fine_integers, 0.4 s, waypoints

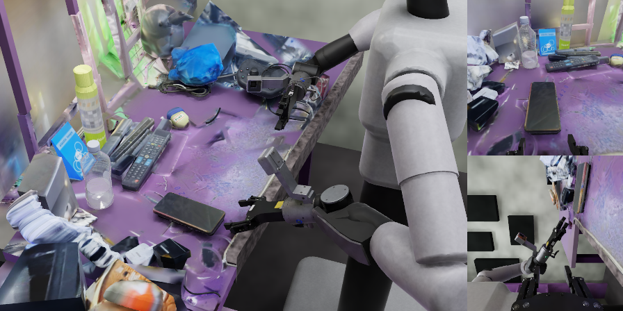R 301 -113 135, 1 100 0, 0 0 -100, 39. L 311 194 66, 87 -10 -47, -12 -99 1, 70. Camera 27 1017 930, 26 -74 -62, -94 -34 0
30109,-11340,13473,-15733,114,-37,3933,31144,19375,6593,26400,-1481,15755,6969

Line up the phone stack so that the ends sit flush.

done
